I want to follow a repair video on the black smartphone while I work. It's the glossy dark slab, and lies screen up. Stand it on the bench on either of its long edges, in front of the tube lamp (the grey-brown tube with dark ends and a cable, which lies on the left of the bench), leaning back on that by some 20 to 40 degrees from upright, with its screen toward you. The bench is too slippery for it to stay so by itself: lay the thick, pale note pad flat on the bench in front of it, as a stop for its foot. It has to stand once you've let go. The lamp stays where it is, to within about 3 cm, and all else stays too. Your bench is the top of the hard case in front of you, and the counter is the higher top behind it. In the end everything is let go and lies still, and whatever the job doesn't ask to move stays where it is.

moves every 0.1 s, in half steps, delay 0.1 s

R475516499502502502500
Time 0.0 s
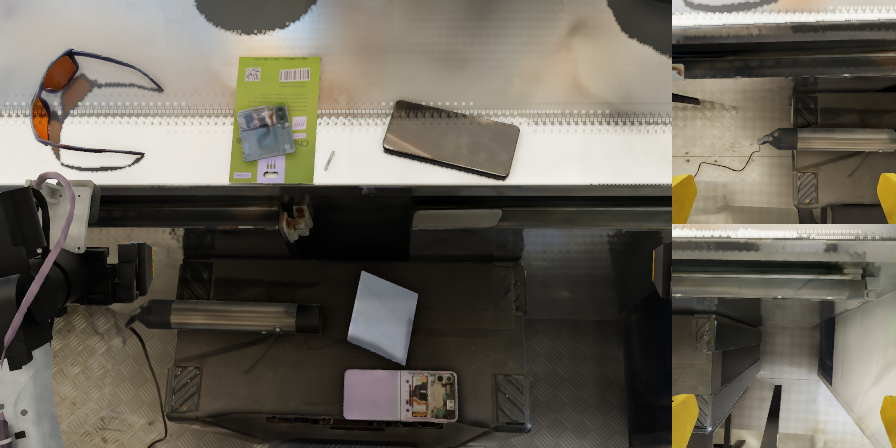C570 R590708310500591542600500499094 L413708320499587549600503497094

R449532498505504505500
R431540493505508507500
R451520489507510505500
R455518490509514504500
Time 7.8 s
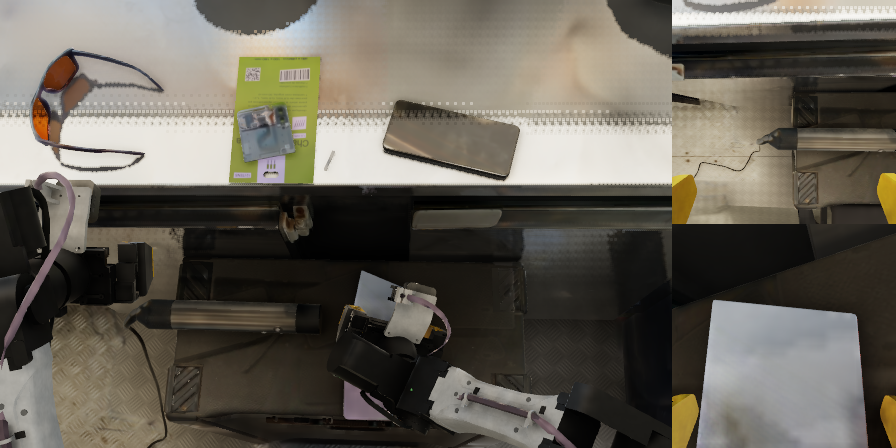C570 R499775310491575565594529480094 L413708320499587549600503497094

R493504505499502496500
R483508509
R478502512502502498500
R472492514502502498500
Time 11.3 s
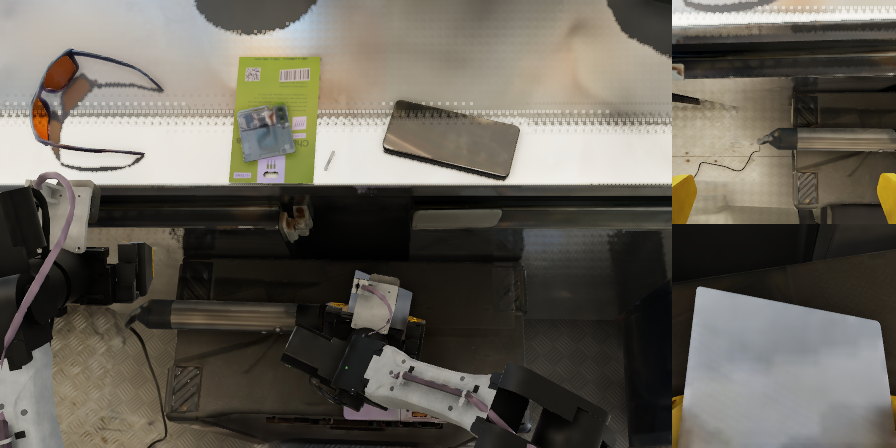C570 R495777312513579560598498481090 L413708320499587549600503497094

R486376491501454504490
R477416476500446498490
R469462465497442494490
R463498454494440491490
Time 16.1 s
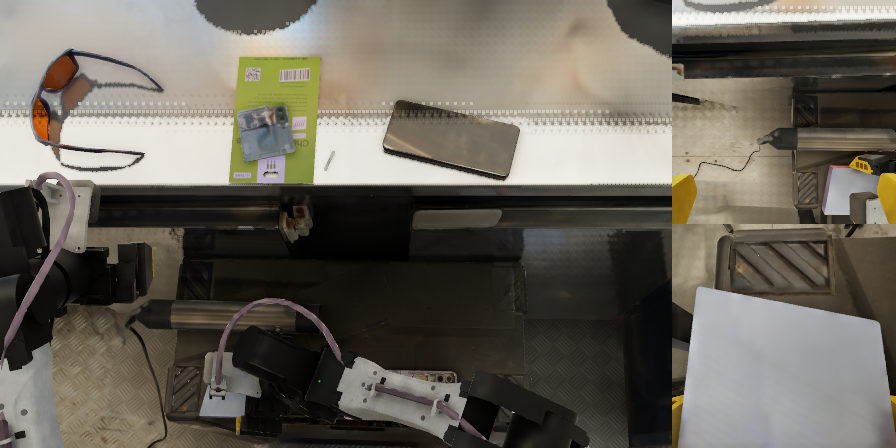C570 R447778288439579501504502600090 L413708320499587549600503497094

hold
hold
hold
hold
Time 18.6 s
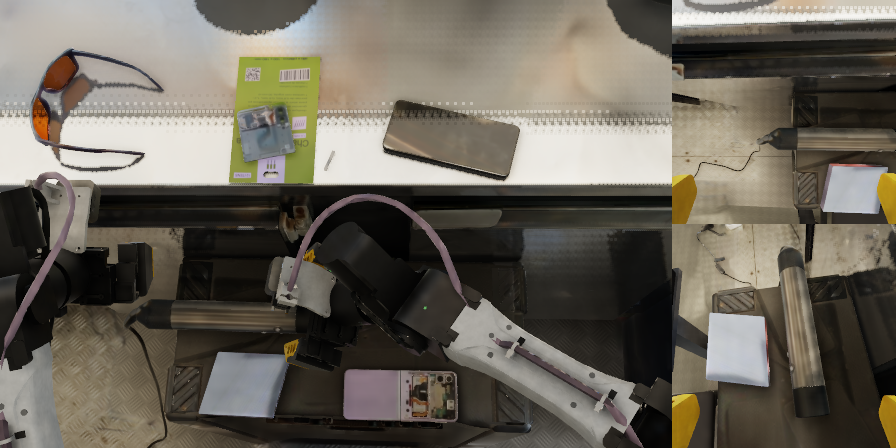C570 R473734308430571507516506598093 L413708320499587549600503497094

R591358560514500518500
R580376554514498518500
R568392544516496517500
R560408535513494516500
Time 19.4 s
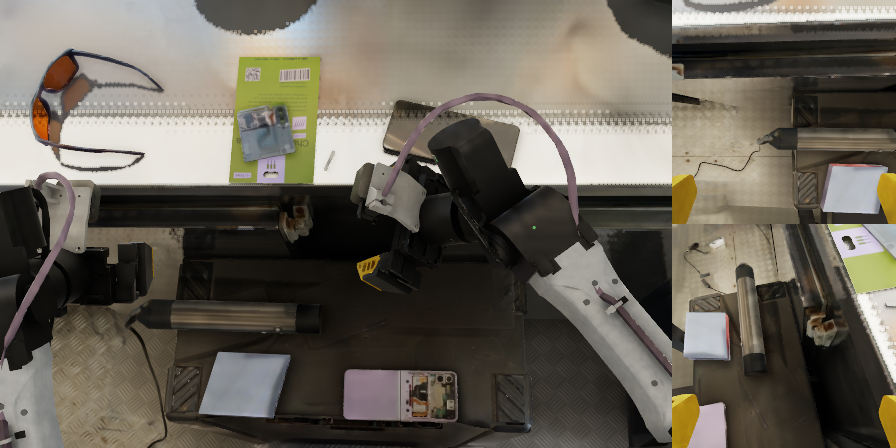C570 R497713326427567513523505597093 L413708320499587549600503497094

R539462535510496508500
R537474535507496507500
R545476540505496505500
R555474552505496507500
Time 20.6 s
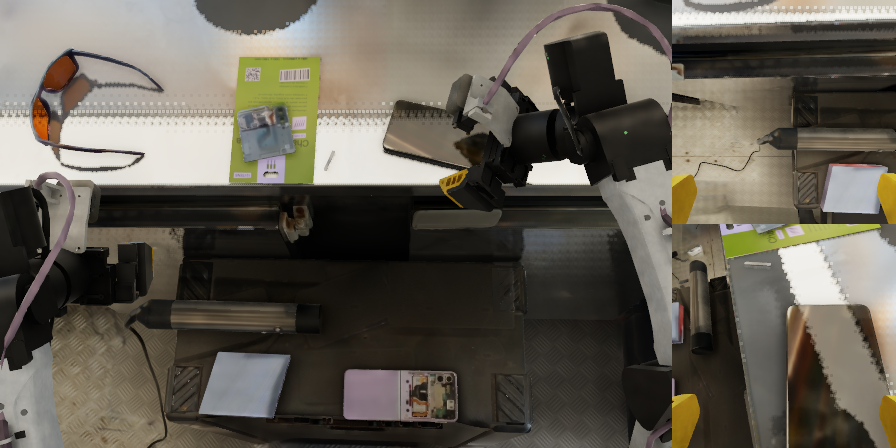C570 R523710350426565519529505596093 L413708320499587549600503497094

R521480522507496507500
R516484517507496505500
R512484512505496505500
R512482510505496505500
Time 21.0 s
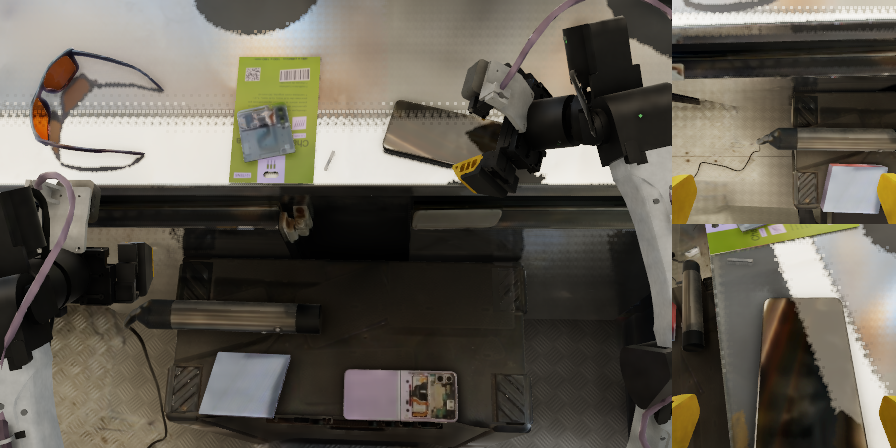C570 R527709354426564520530504595093 L413708320499587549600503497094

R512482510505496505500
R510484510505496505500
R510484508505496505500
R505486505505496505500
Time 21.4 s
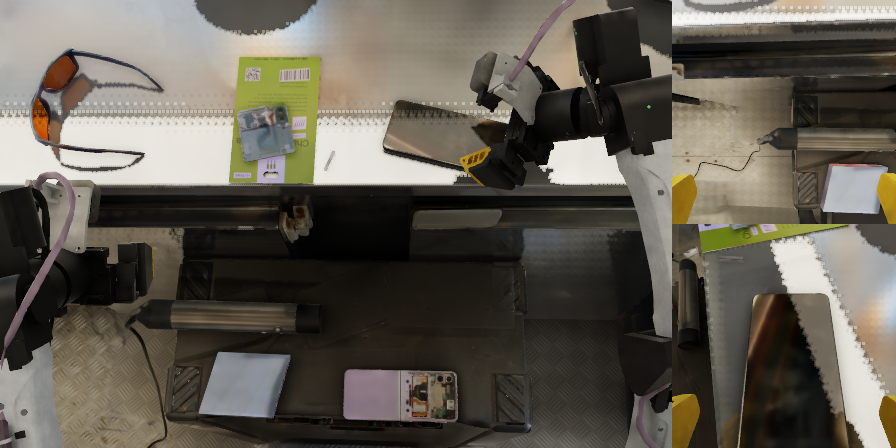C570 R529709356426564520530504595093 L413708320499587549600503497094

R502484502505496505500
R500484498505496505500
R498484498505496505500
R500484498505496505500
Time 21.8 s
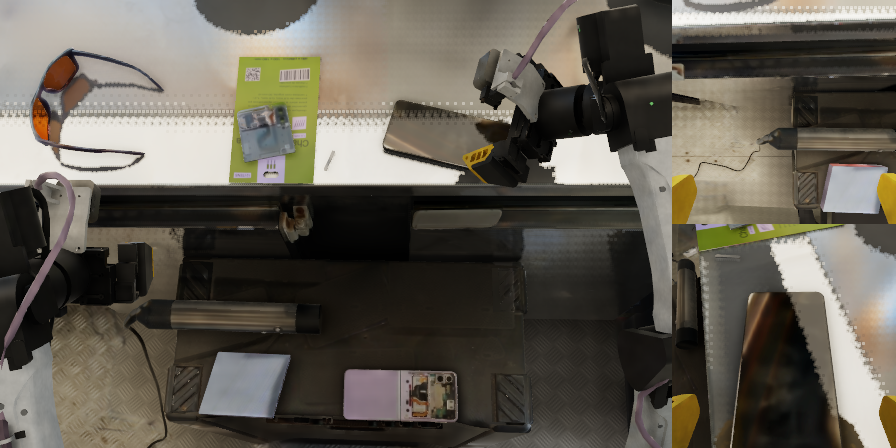C570 R530709356426564520529504595093 L413708320499587549600503497094

R500486498503496506500
R500486498
R498490498
hold
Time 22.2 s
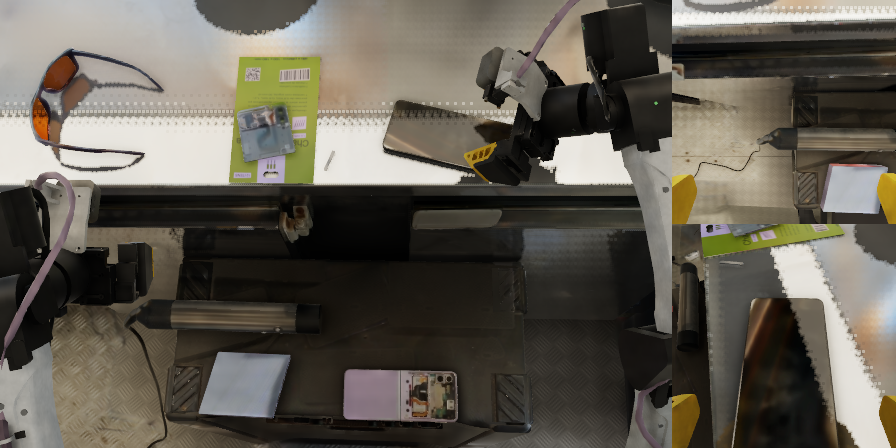C570 R530707356424562521528503596093 L413708320499587549600503497094

hold
hold
hold
hold
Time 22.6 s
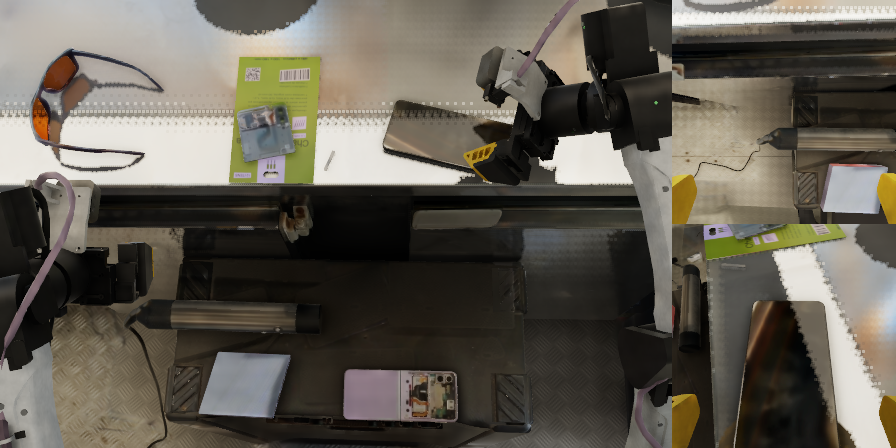C570 R529707356424561520528503596093 L413708320499587549600503497094

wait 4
R492524502
R484542503
R487542496
R489524488
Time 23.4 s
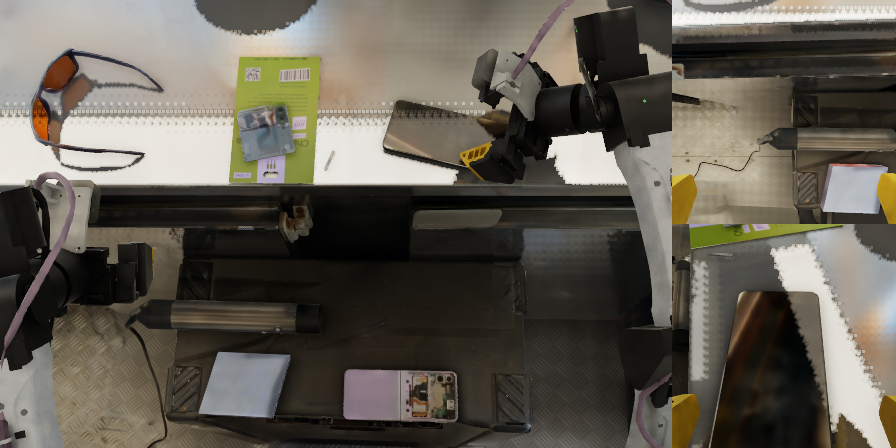C570 R529716359424562518528505596093 L413708320499587549600503497094

R485502487506502499500
R484500483506504499500
R488498482
R493504483
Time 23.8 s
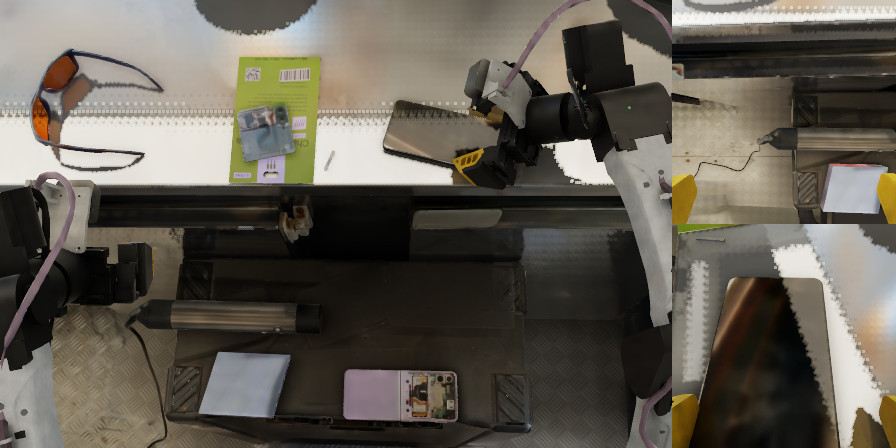C570 R527718359423561520527503596093 L413708320499587549600503497094

R495510487
R498504488
R498504488
R496510489
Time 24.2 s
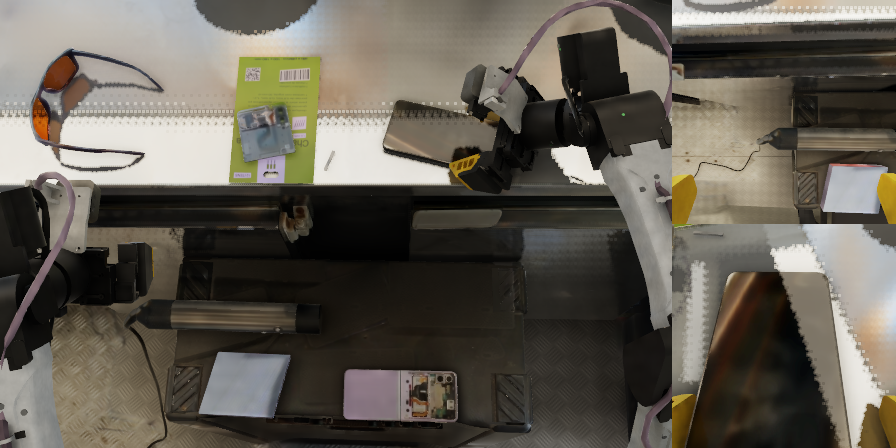C570 R526721359423560521528503596093 L413708320499587549600503497094

R496514489
R496514489499502494500
R498514488497502494500
R498514488497502494500
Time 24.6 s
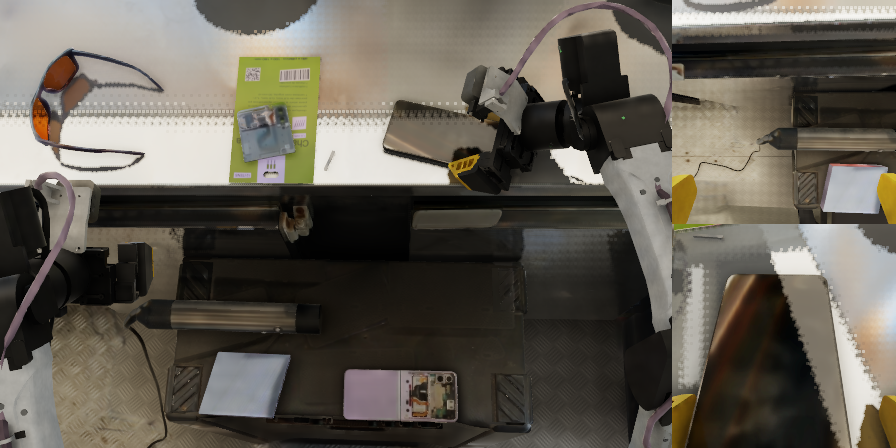C570 R526721359422559521528502596093 L413708320499587549600503497094

R498514488497502493500
R498514488497502494500
R498514488499502494500
R498514490499502494500
R499514496498502492500
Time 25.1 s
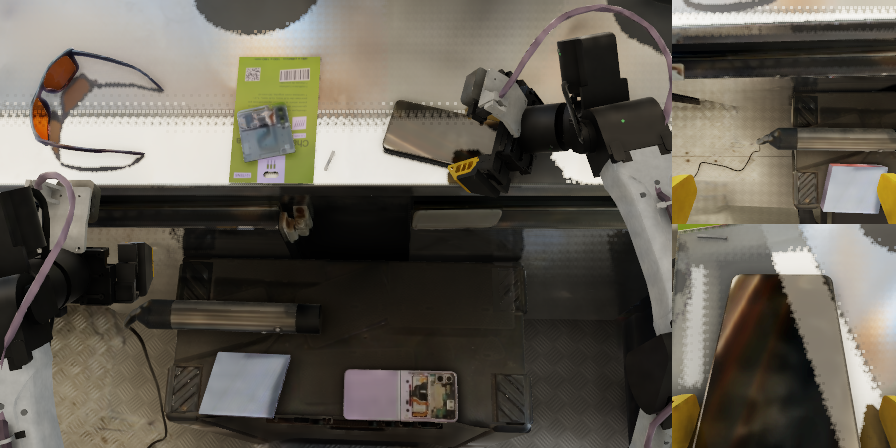C570 R526721358422559521528503596093 L413708320499587549600503497094

R502514502499502494500
R504512501
R502512502
R502512502
R502512502
R502510502
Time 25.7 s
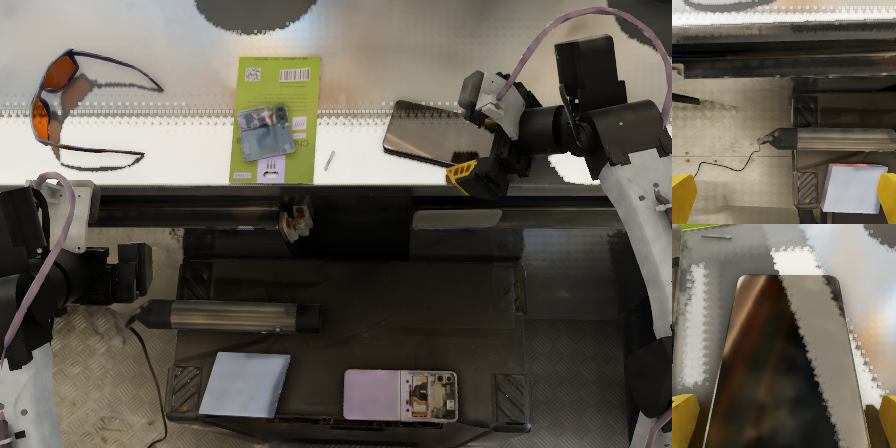C570 R525720357423560521528503596093 L413708320499587549600503497094

R502512502
R502512502
R502510502
R502510502
R503512504499500496470
R502510502499500496470
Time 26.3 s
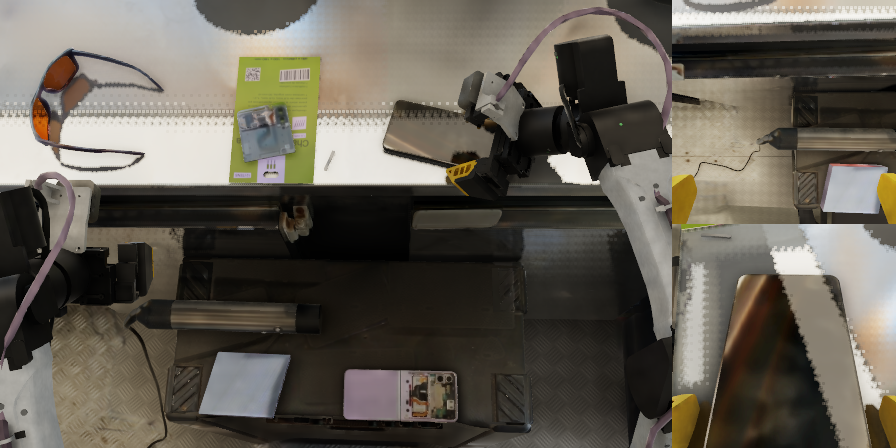C570 R525720357423560521528503596086 L413708320499587549600503497094

R507510505499502496484
R507510507500502498489
R507510507500502498489
R507510505500502498489
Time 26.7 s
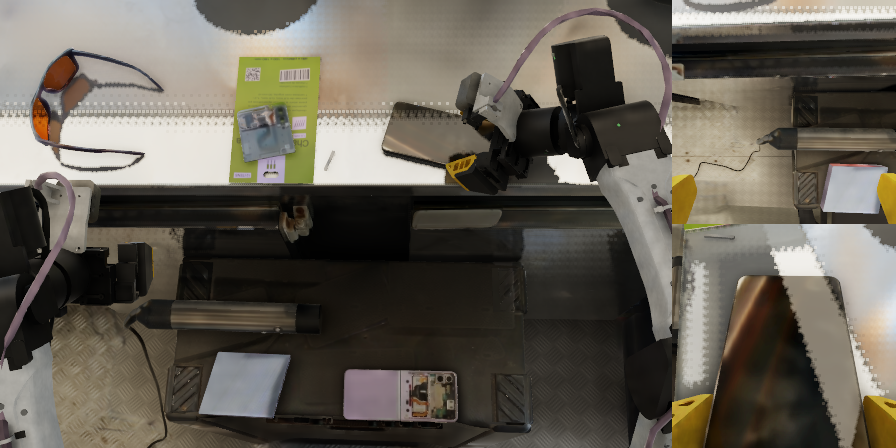C570 R525720357423560521528503596075 L413708320499587549600503497094

R506490497 L524508497506516499500
R504470487 L546514493511530496500
R504448479 L567520487515542495500
R503428471 L579516485519550492500
R496420450 L580514484519552492500
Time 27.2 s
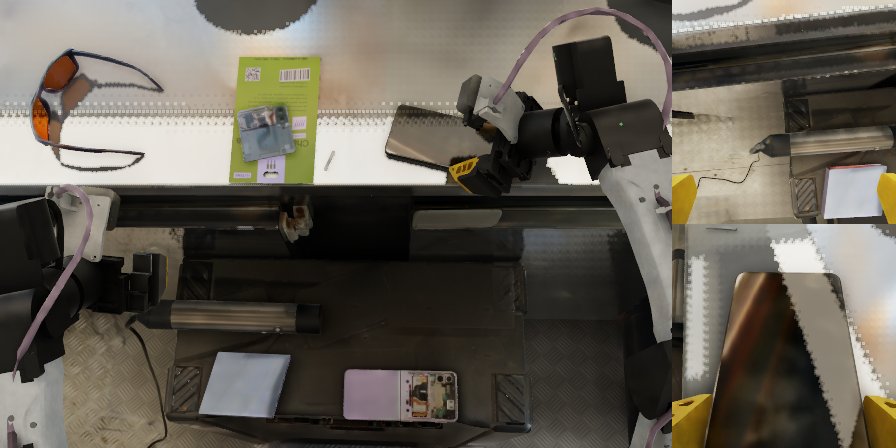C570 R526720355426564519529504596075 L420711319508584554598503482094

R490410429508500509490 L577516485517550493500
R488412429506498511490 L561512488511540494500
R484410418507498515490 L559512489511538494500
R478408410508496521490 L561512490515540493500
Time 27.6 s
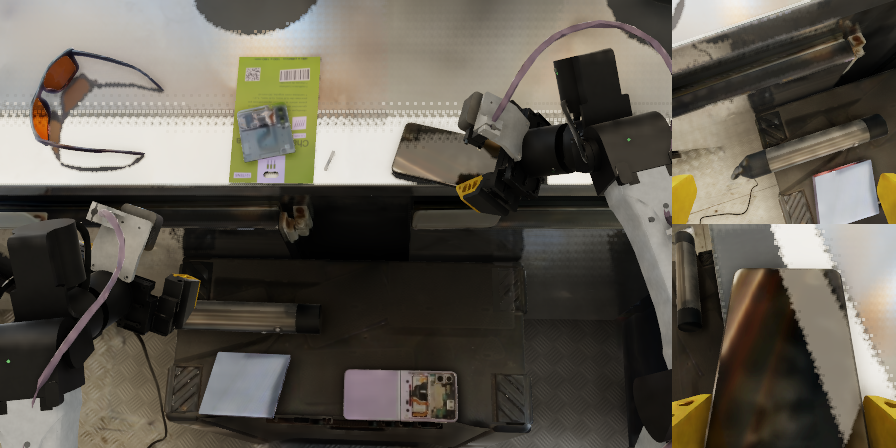C570 R528719348431570519530503595075 L428714318520580556593502464094

R477408415509496523490 L557510487513538493500
R473412412513496524490 L556508485513538493500
R469416406515496524490 L560510486515540493500
R469418406515496524490 L559512487513538493500
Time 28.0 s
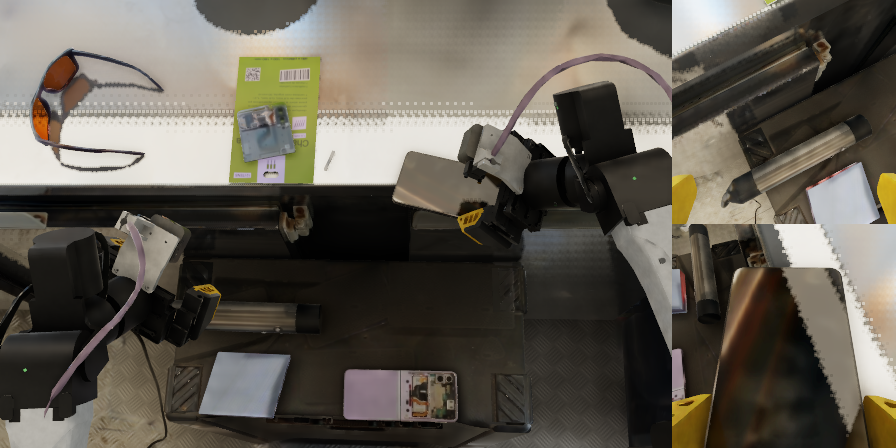C570 R527718335433571520531502595075 L437716318532575557585504447094

R464432407517494523490 L556510485511538494500
R459450416521494524490 L556510485513538493500
R459460414519494523490 L558510485513538493500
R460472418520494520490 L560510482513538493500
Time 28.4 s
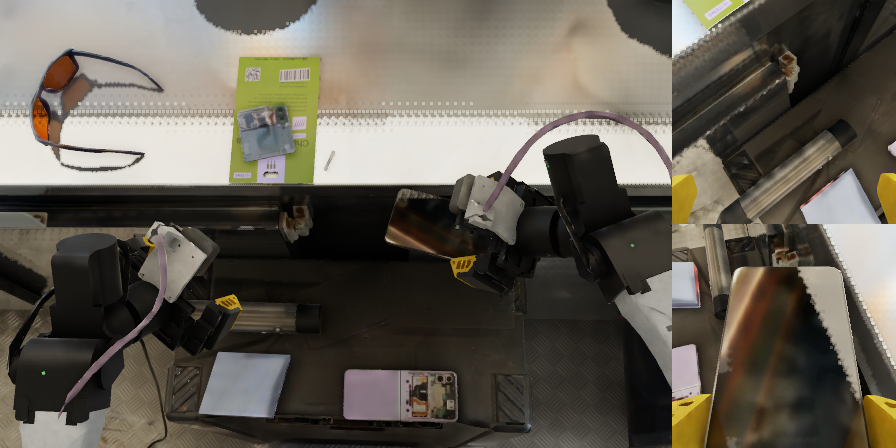C570 R524721324433570524530496595075 L444718317542572555576506435094

R460478428524494520490 L558510483513538493500
R461484434524494520490 L556512483513538493500
R465492444526492517490 L556512483513538493500
R466498452528492517490 L557510481513540493500
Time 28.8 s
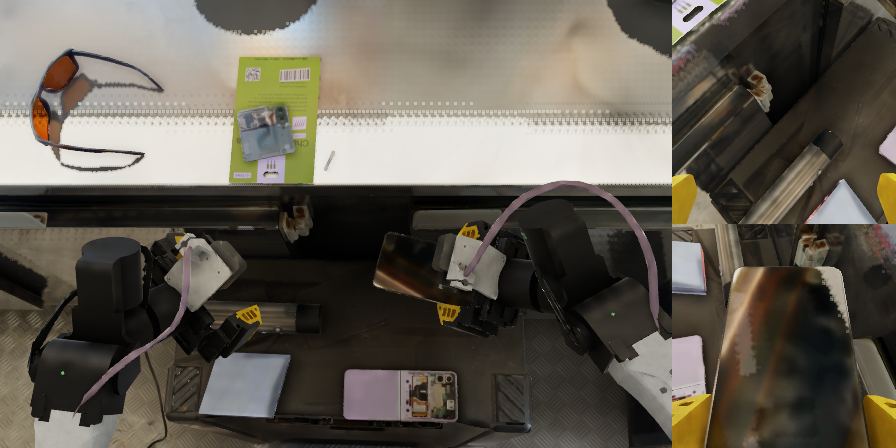C570 R520730314434569529527485595075 L452721316552568552564509423094

R465498458530492517490 L557510479513540493500
R465500458530492517490 L557510479513540493500
R464500462532492516490 L557512479513540493500
R464500464532492516490 L555512481513538493500
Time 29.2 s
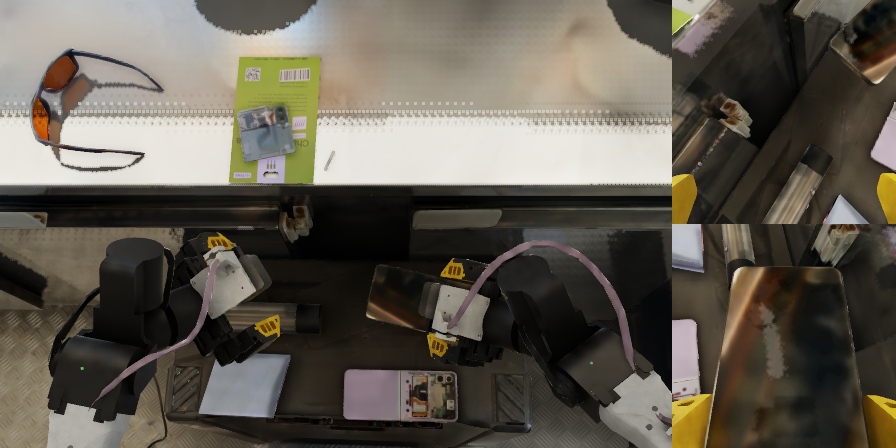C570 R517743307436567537523472593075 L460723315562563546549514414094

R469476477524494518490 L563516480513544493500
R476450490514494520490 L571522478513548493500
R476426501513494524490 L575526475513552493500
R472418501512492528490 L574526473513554493500
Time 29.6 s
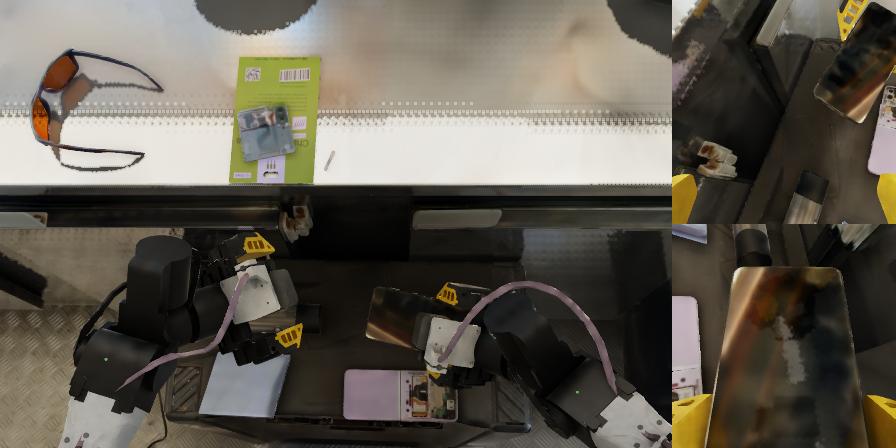C570 R517751303439568541522464591075 L470725313572559537531520407094

R469418500512492528490 L574526473515556491500
R469420498512490528490 L576524471517556491500
R473432495507490525490 L552518474511540494500
R476452490501490518490 L548514472509538494500
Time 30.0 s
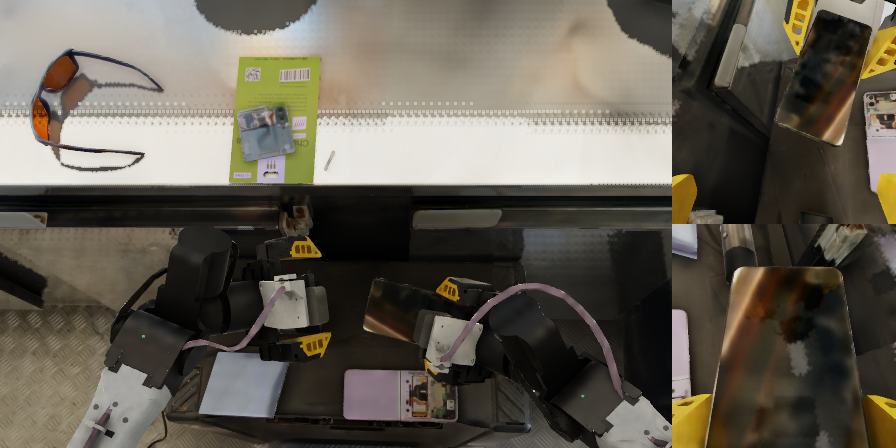C570 R516746305435561545524460589075 L483729311581554521506528404094

R478466492499492515490 L544512477511536494500
R483472495500494510490 L549514478511538494500
R489480498499496506490 L533506481507528493500
R494490499 L529500484507524493500
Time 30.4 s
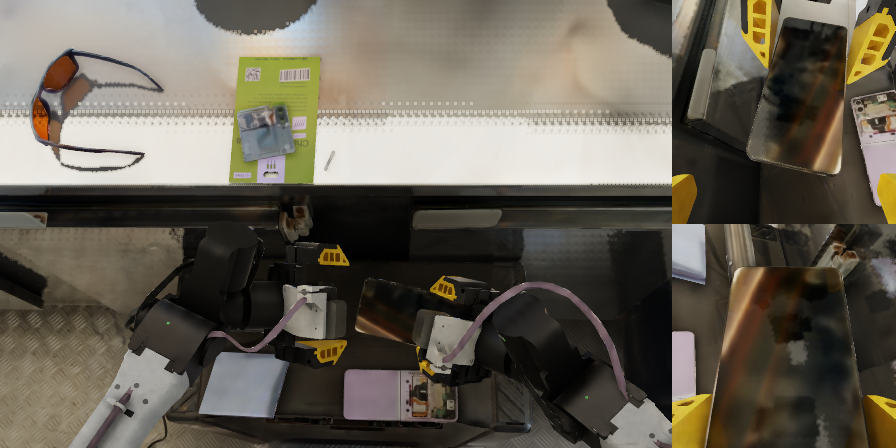C570 R513743304431558543523462589075 L488732309584553512493532405094

L529496484507522493500
L529498484507522493500
R502504500 L528496488507522493500
L526494489507520493500
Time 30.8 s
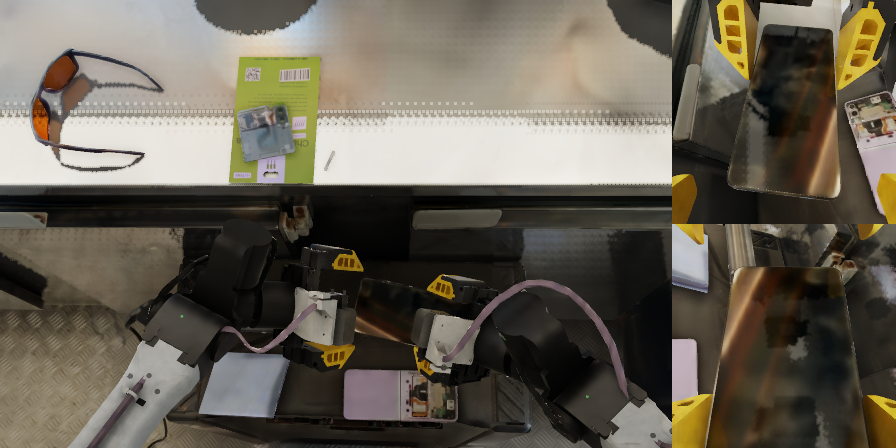C570 R513741304430557542523462590075 L491734308585552506486534407094

L526492489507520493500
L529486490509520492500
L523482493506516491500
L520478496506512491500
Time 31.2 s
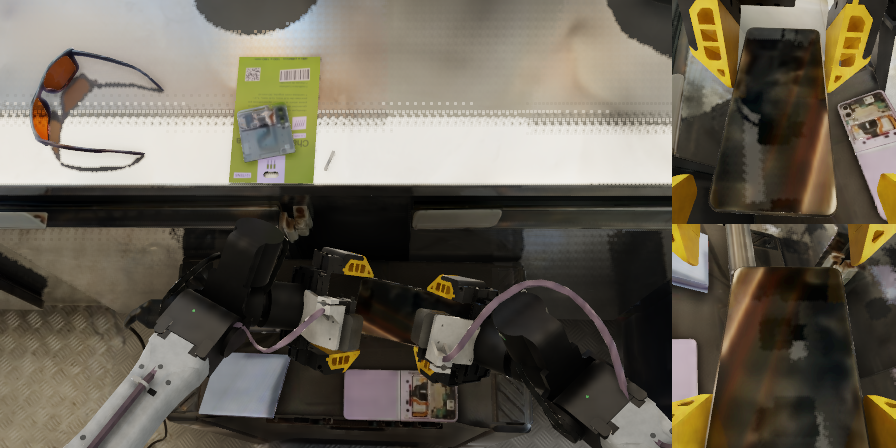C570 R513741304430557542523462590075 L494737307585553501479535409094

L516474497506510491500
L514476497504508491500
L514476497505508493500
L514476497505508493500
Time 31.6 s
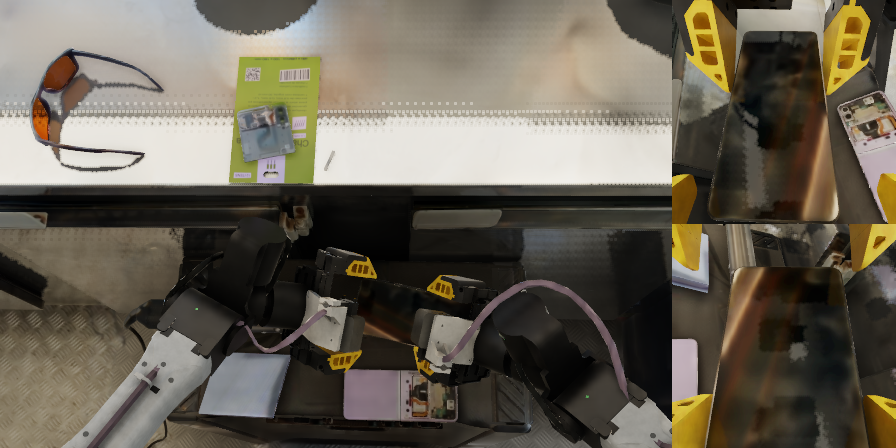C570 R513741304430557542523462590075 L495736307586552500478536409094

L510480498503506493500
L506490499501504496500
L504496499
hold
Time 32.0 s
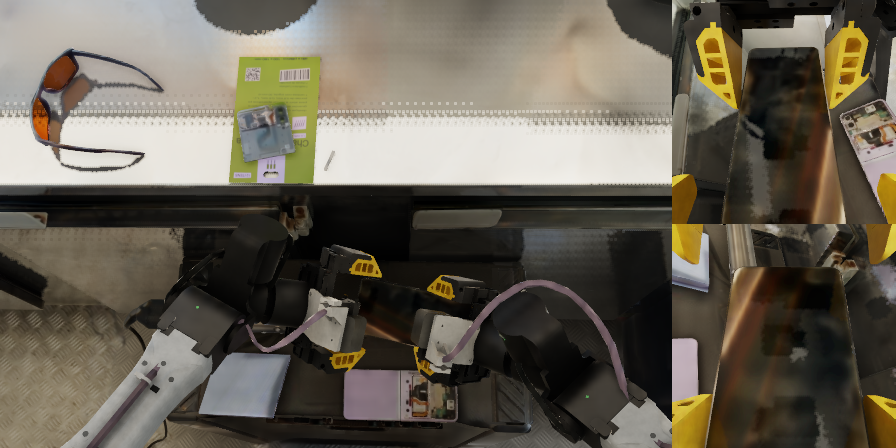C570 R513741304430557542523463590075 L496734306587549498477538410094

hold
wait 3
L515514503
L529524504501498504500
L529534503497496507500
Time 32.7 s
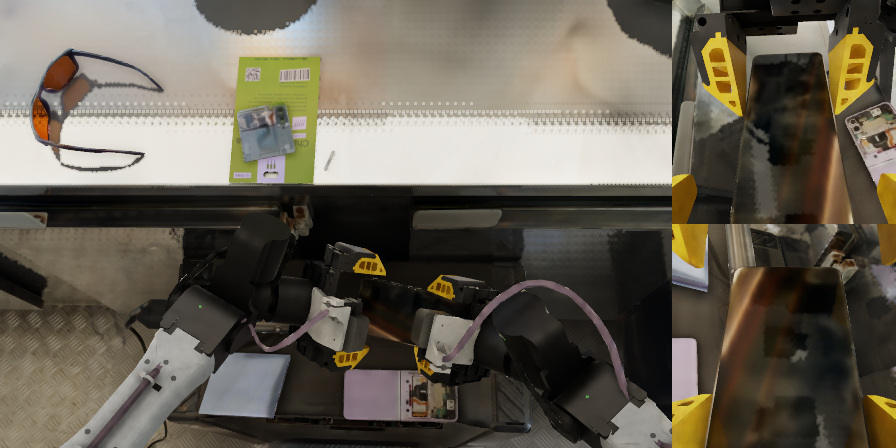C570 R513741304430557542523462590075 L499733307588547498475542413094

L520542506494492509500
L512542510492490510500
L507544507492490510500
L505540505492490510500
